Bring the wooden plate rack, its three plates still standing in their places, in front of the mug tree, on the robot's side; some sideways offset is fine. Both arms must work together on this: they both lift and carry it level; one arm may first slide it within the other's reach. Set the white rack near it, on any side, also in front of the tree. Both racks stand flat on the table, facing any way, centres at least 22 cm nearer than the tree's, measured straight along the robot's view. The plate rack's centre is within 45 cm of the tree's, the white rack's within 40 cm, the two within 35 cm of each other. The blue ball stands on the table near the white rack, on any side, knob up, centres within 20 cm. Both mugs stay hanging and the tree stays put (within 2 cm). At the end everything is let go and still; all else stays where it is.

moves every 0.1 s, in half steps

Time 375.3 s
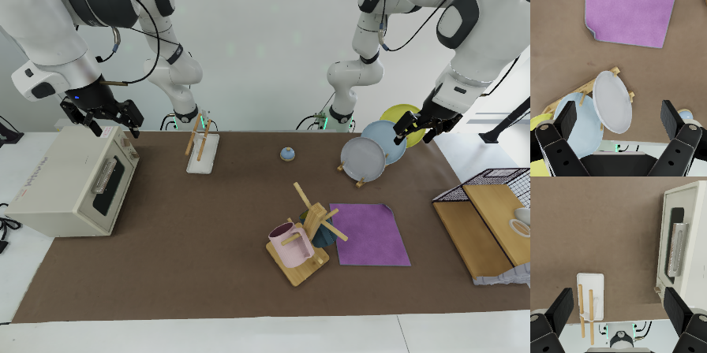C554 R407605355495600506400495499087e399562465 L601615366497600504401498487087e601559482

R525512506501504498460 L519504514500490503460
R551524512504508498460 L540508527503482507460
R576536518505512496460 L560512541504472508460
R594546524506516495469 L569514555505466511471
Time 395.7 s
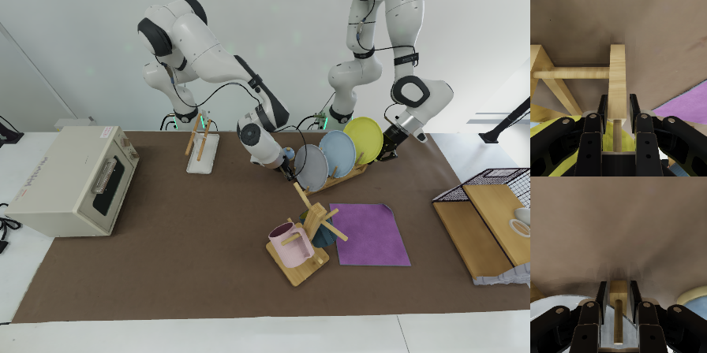C554 R529694395545587521457500590031e426576450 L605678402448582475544500410032e599557509

R498500503500500500517 L496496502500500500515
R500500503502500501505 L490504510
R503502502 L487508515
R503502502 L488508516
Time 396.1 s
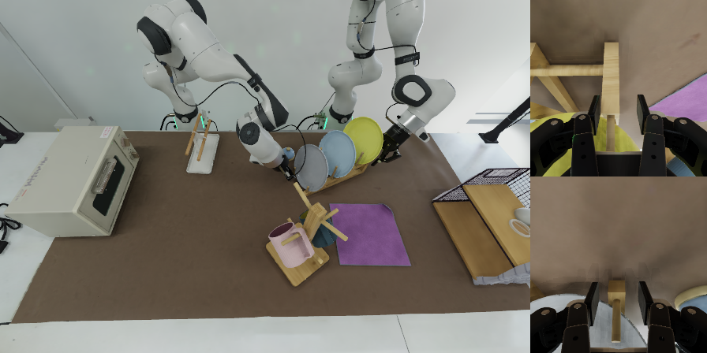C554 R528693395545587521456500590042e426576451 L606678402449582474544499410041e599557509

R504504501 L489508515
R504502501 L489504512
R504502501 L491502509
R506502499 L495498504
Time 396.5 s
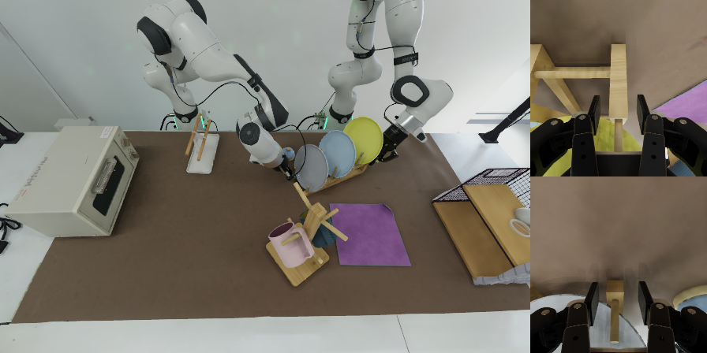C554 R528694395545587522456500590042e426576451 L605679403448582475543500410041e599557509

R506502499
R488480489 L509488504
R471458482 L520478510
R451438479499504502500 L532468513
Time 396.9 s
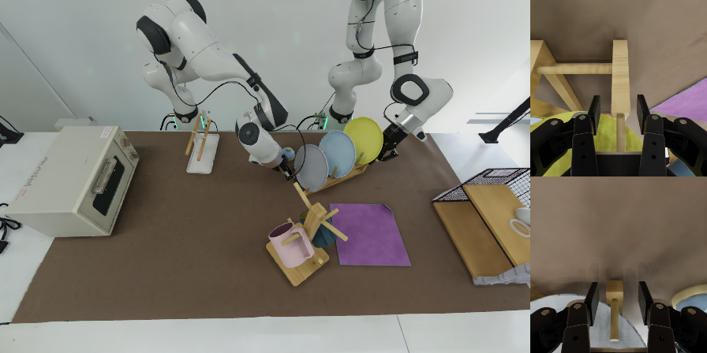C554 R527692394545587522456499590042e425575452 L604677404448581475544500410041e599558511

R432422481499504504500 L545460520
R425422488498504506500 L552460520
R413436508497508515500 L554458521
R402454526495512521500 L555460520
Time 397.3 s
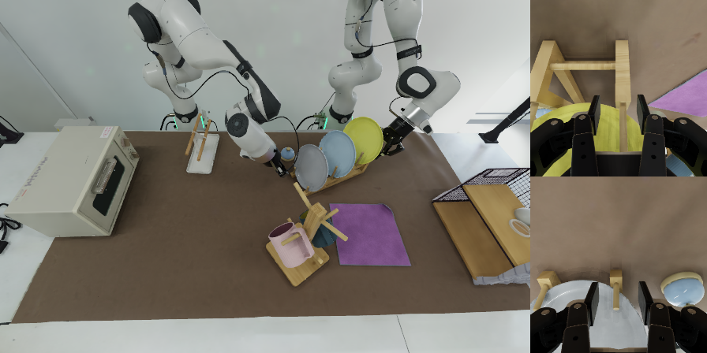C554 R519681392544587521459498591042e420570457 L609672407448581474544500410041e597558516

R394466537493514527500 L558462519
R408480535492510524500 L548470515
R405480535491510526500 L540462509
R403480536490510527500 L533454506
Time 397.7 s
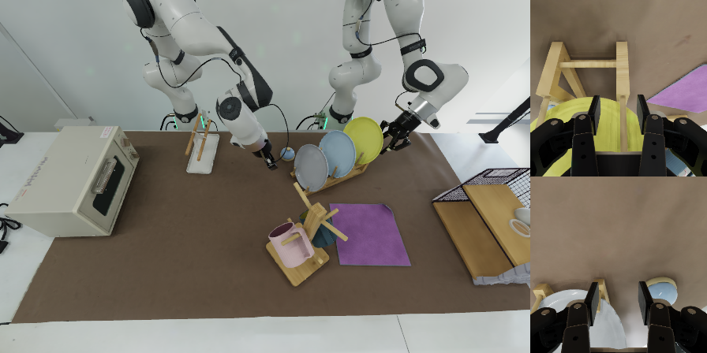C554 R508677396537591518465496593042e415564466 L613667409447581474544499410041e595559520

R394478537491512530500 L529442504
R411480532491510526500 L529450504
R407476534491510526500 L529450504
R404476534490510527500 L529454504
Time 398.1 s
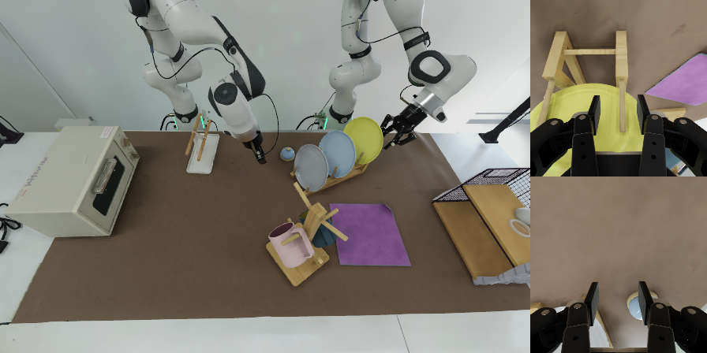C554 R497674401527595515470494595042e411560475 L613659409447581474544499410041e594560523

R395474535489512529500 L529452504
R410478529490510525500 L528460503
R406476531490510525500 L528466503
R402474530490512527500 L526474504
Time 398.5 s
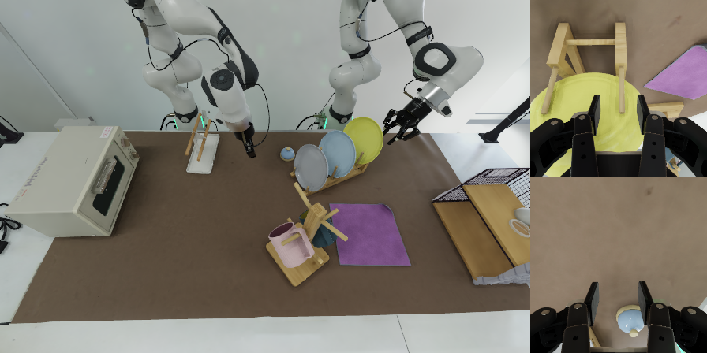C554 R486671406518598512476492597042e407558485 L614654409447581474544499410041e592561525

R392472530488512531500 L526476504
R406476524488510526500 L526482504
R405474525487510525500 L526488504
R400474526487512528500 L526494504
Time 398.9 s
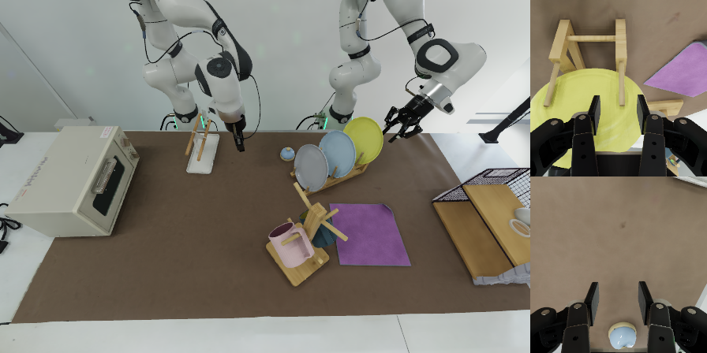C554 R475668411508599510482492598042e403557494 L614651409447581474544499410041e592561526

R393472529488514531500 L526496504
R408476522487512525500 L525498503
R408472522487510525500 L522498501
R402472523486510527500 L516500499
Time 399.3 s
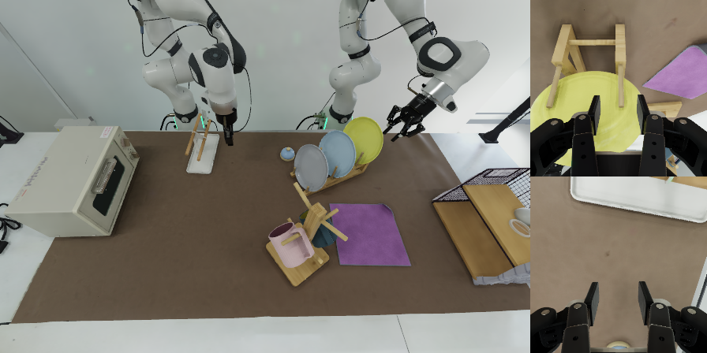C554 R464665415498600508489491599042e399557502 L616650410448582474544499410041e592561526

R394470527485512531500 L510502497
R409474520486510527500 L504504495
R408474522484512528500 L501506496
R410474519486510527500 L501506496
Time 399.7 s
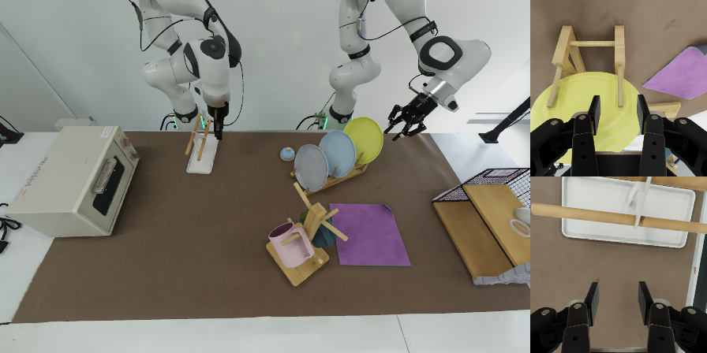C554 R453662420488599507495492600042e396559511 L617650410449582474544499410041e592561526

R411476517486510527500 L501508496
R419476513485508524500 L501506496
R427478509485508521500 L501504496
R436480506486506519500 L501502496
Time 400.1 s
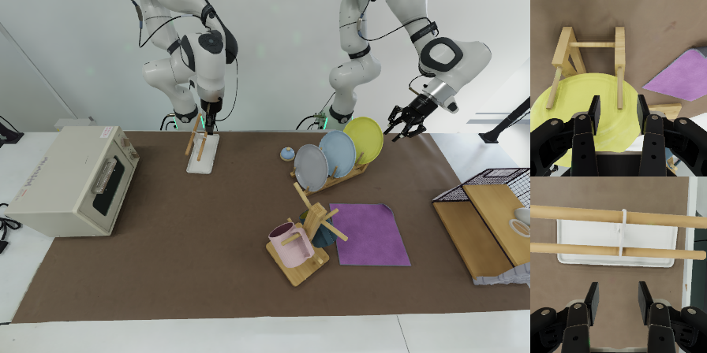C554 R444659424481598506500493600042e395560517 L617651410448582475544500410041e592561525

R443482503487506518500
R450484498487504518500
R454486496488504516500
R456488496487504515500
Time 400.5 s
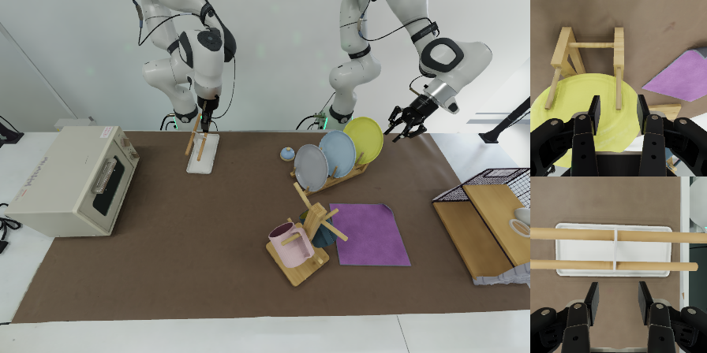C554 R440658425477597506502494600042e394561521 L618651409448582475544501410041e593561524

R456488496487502515500
R456486496487502515500
R462486495488502513500
R467486494489502512500
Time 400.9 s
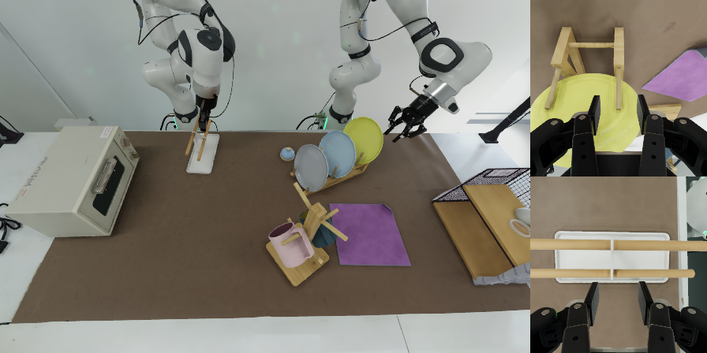C554 R438658426475597506504495600042e394562523 L618651409448582475544501410041e593561524

R473488490489500512500
R474490488489500512500
R475490487489500509500
R475490487489500509500
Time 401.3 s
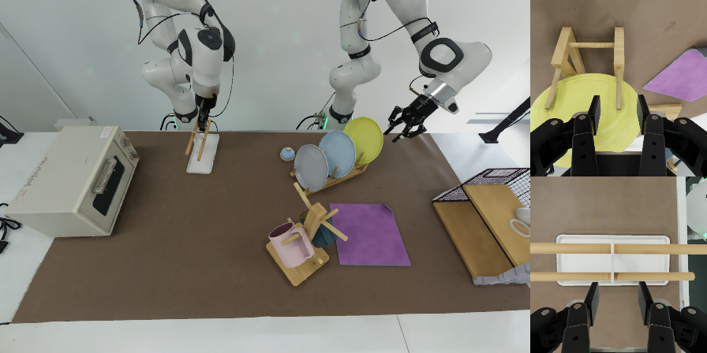C554 R437657426473596505504496600042e394562523 L617651409448582475544501410041e593561524

R480492490490500507500
R486494495494500505500
R494498498
hold
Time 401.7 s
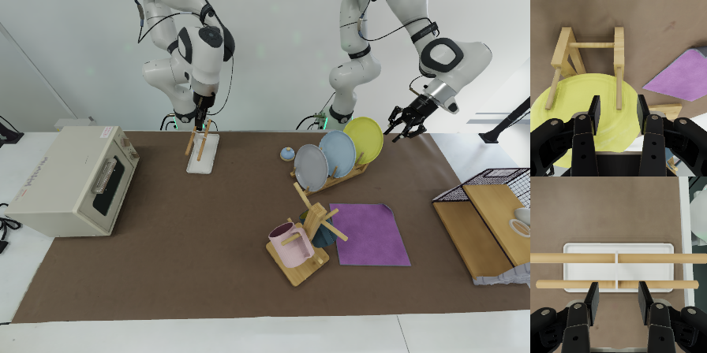C554 R434656425470595501504500600042e394563526 L617651409448582475543500410041e593561524

hold
R502502497
R502502497
R502502497
R502502497
R502502497
R502502497
R502502497
R504502498
R497522498
R491542499
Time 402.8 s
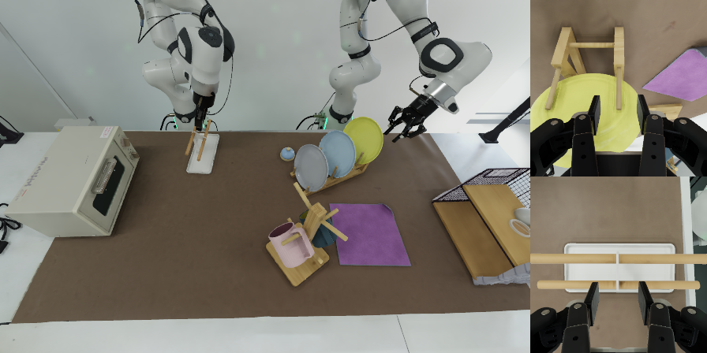C554 R434657425470595501504501600042e394563526 L617651409448582475543500410041e593561524

R490542500
R487546501
R488542499
R488540499
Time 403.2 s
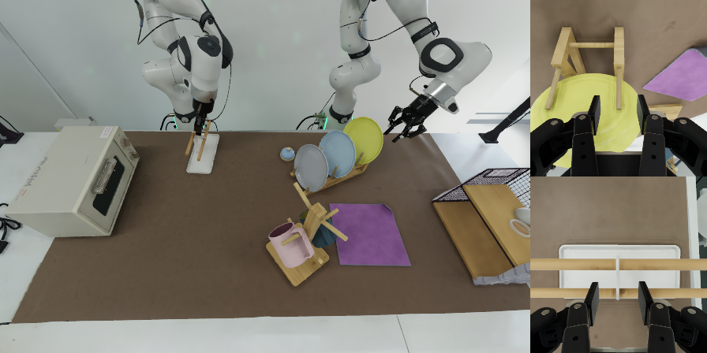C554 R432663425471596501504500600042e395563525 L617651409448582475543500410041e593561524

R490536500
R493528500
R494522501
R496520499
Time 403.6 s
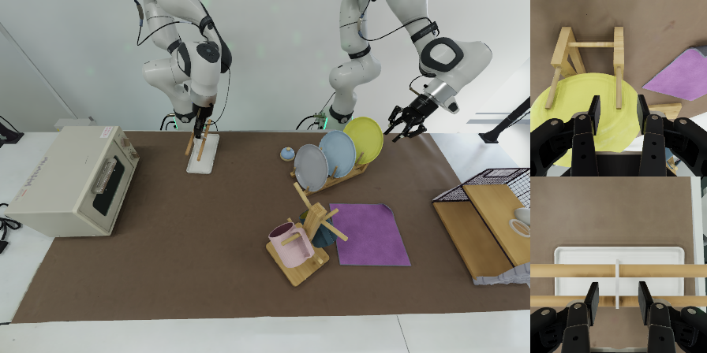C554 R431667425471596501504500600042e395562524 L617651409448582475543500410041e593561524

R496520499
R494522498
R494520498
R496514499
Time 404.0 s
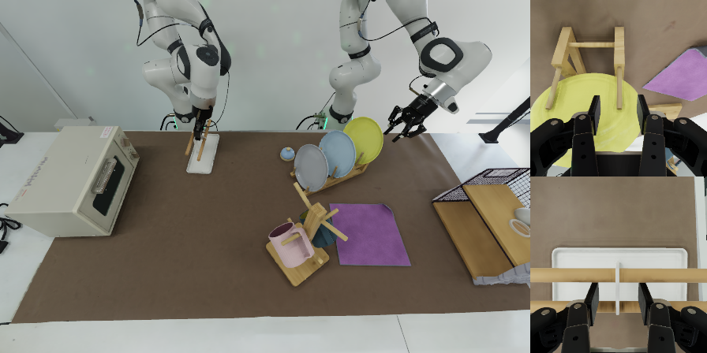C554 R430670425471596501504500600042e396562523 L617651410448582475543500410041e593561524

R498508499
R500504500
hold
hold
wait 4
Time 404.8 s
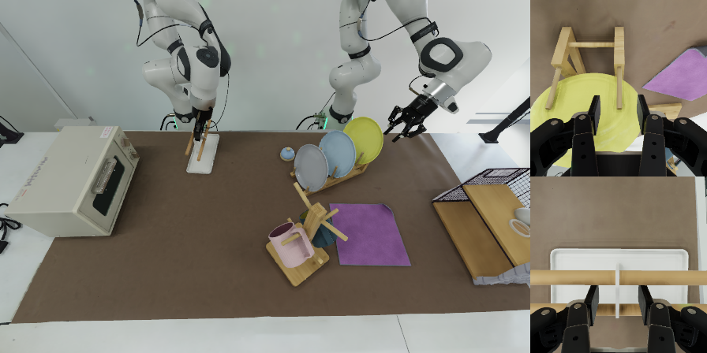C554 R430671425470596502504499600042e396562523 L617651409448582475543500410041e592561524

hold
hold
hold
R501500498498500499460
R501498498498500499460
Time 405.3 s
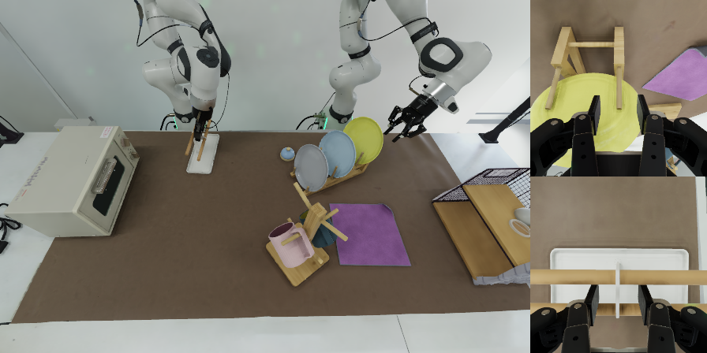C554 R430671425471596501504500600035e396562523 L617651409448582475544500410041e592561524

R500500500500500500460
R499500502500500500473
R499500502500500500488
hold
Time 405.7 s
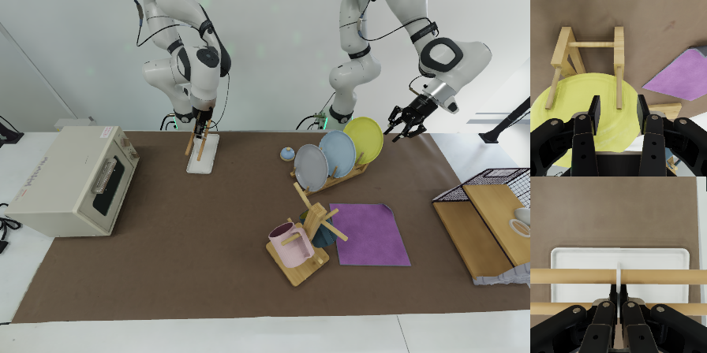C554 R430671425471596501504500600004e396562523 L617651409448582475544500410041e593561524

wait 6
R499478502
R499456502
R500438500
R500420500
R501430498
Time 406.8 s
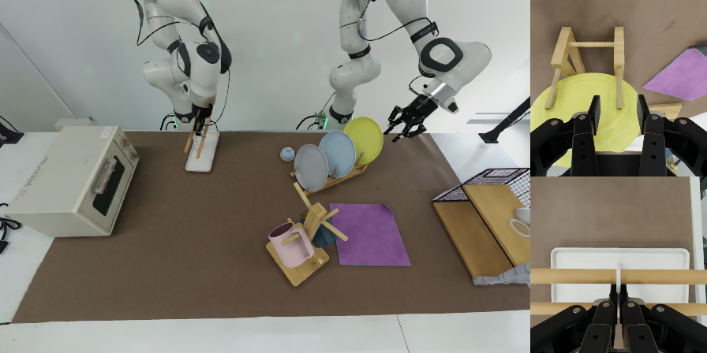C554 R430666425470595502504500600004e395563524 L617651409448582475544500410041e593561524

R498448499
R497466500
R497478500
R497480500
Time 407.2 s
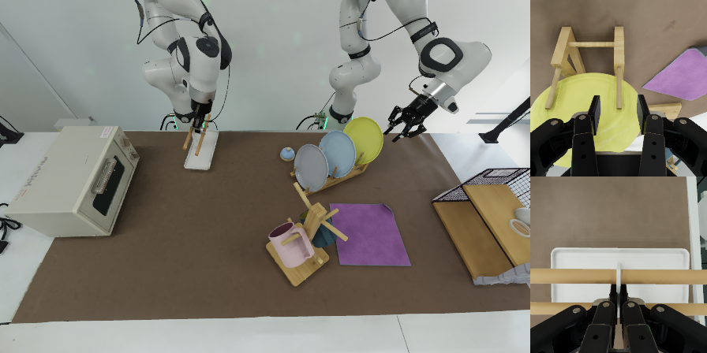C554 R430663425470595501505501600004e395563526 L617651409448582475544500410041e593561524

R497480500
R499480502
R500484500
R502490501
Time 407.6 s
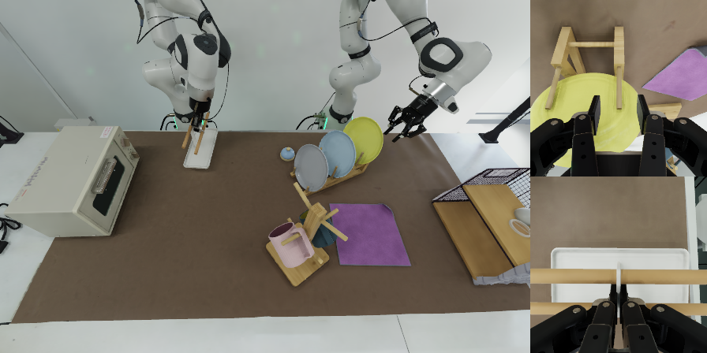C554 R430661425470595501504500600004e395564526 L617651409448582475544500410041e593561524

R503498502
R503502502
R503504502
R503504502
R503504502
R503504502
R503504502
R503504502
R503504502
R503504502
R531504491500494500496
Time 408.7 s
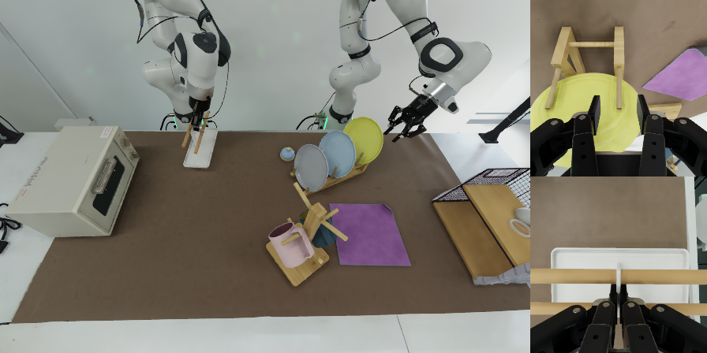C554 R430660425470596501503500600004e395564527 L617651409448582475544500410041e593561524

R558504478500484500496
R583504467500478500496
R603504456501474498496
R611506449503472500496
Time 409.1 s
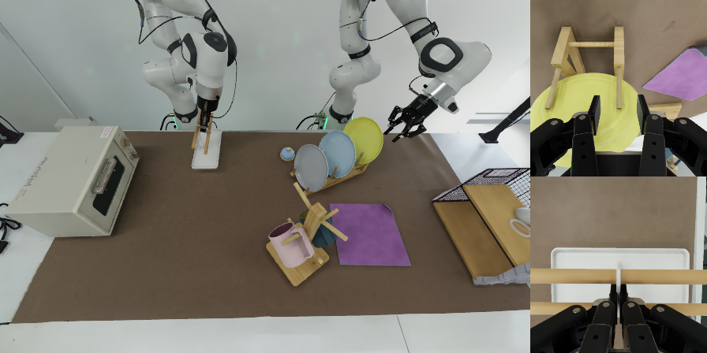C554 R439660422470595497493501600004e396562523 L617651409448582475544500410041e593561524

R590508454503478500496
R590508451503478500496
R589506448502476501496
R595502443500472503496
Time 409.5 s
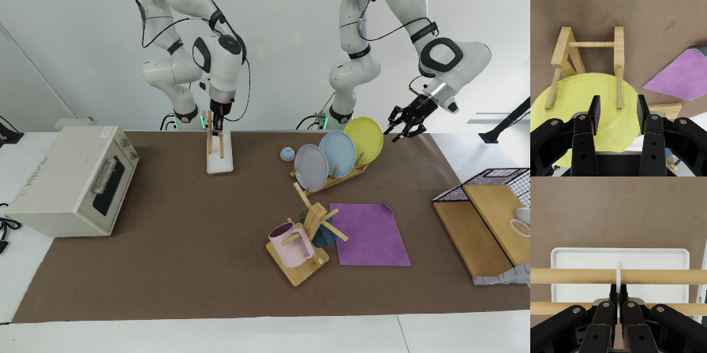C554 R451661418472596496483500599004e400559513 L617651409448582475544500410041e593561524

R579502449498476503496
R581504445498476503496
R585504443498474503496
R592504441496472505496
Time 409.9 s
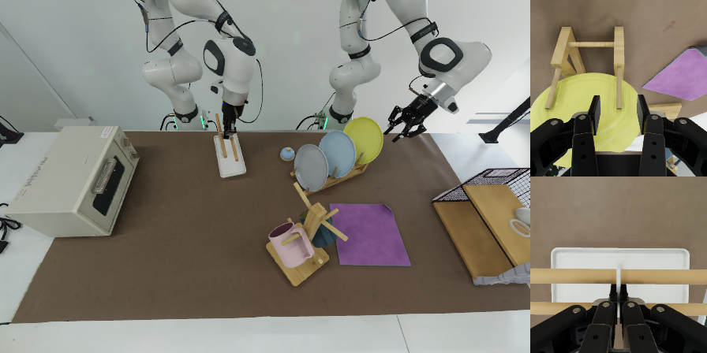C554 R462660414473596493472499596004e404558504 L617651409448582475544500410041e593561524

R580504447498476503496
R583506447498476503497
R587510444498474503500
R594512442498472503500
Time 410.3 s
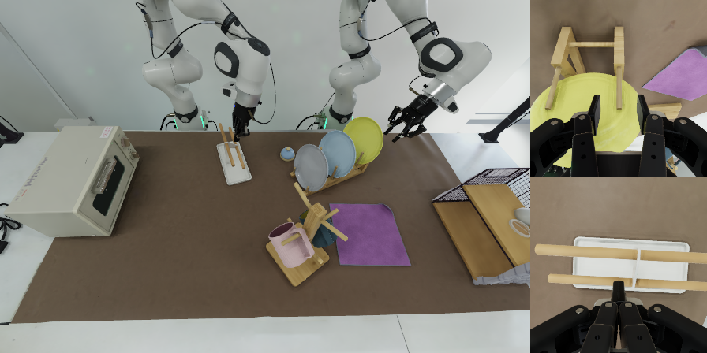C554 R473659408474596489461500592001e407558495 L617651409448582475544500410041e593561524

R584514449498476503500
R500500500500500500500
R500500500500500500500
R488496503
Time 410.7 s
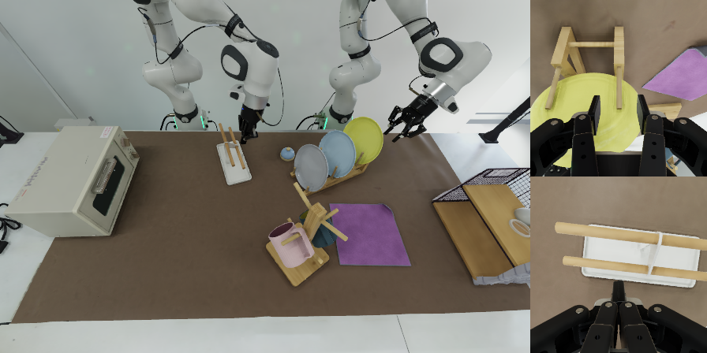C554 R479659406474596488457499590001e409558490 L617651409448582475544500410041e593561524

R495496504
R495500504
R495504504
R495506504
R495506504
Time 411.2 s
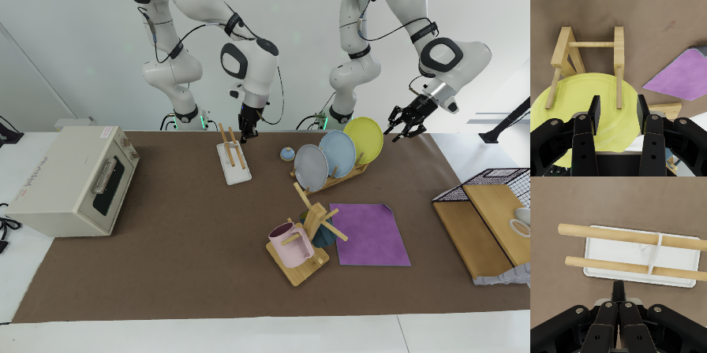C554 R479658406475596488457500590001e409558491 L617651409448582475544500410041e593561524

R480502518499504502540
R468498527499508502540
R462492532499512502540
R464490529497512500530
